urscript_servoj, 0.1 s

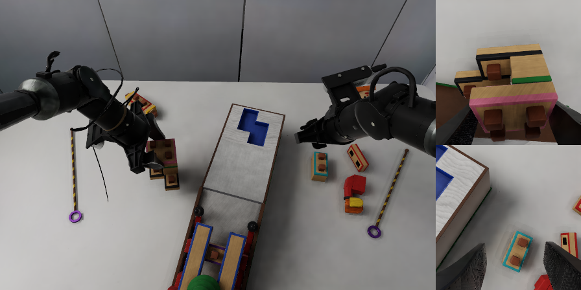R joints 20 90 -57 -15 33 14, 368 -210 154, 51 3 -86, 24 -96 10, 51. L joints -11 107 -69 -35 52 -89, 352 138 103, 8 -44 -89, 99 16 1, 63. Camera -35 5 665, 58 1 -81, 1 -100 0
servoj([0.3427, 1.5697, -0.9881, -0.2549, 0.5727, 0.2468]) # right
rq_move(117) # right
servoj([-0.1962, 1.8669, -1.1971, -0.6146, 0.9017, -1.5447]) # left
rq_move(83) # left

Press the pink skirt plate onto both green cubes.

servoj([0.2852, 1.7336, -1.0376, -0.1606, 0.6764, 0.4803]) # right
rq_move(119) # right
servoj([-0.2392, 1.8669, -1.1065, -0.6590, 0.9453, -1.2729]) # left
rq_move(119) # left
